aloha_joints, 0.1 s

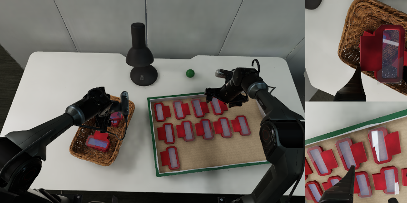R joints 2 113 -81 4 56 7, 406 -285 117, 8 8 -99, -16 -98 -9, 89. L joints -31 98 -63 22 51 39, 331 186 154, 29 15 -95, -95 -9 -30, 70. Camera 0 0 889, 46 0 -89, 2 -100 1
[-0.532, 1.710, -1.105, 0.376, 0.886, 0.675, 0.69, 0.042, 1.968, -1.422, 0.068, 0.984, 0.130, 0.88]

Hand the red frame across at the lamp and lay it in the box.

[-0.734, 1.747, -1.178, 0.671, 0.813, 0.132, 0.59, 0.184, 1.878, -1.379, 0.178, 0.859, 0.453, 0.88]
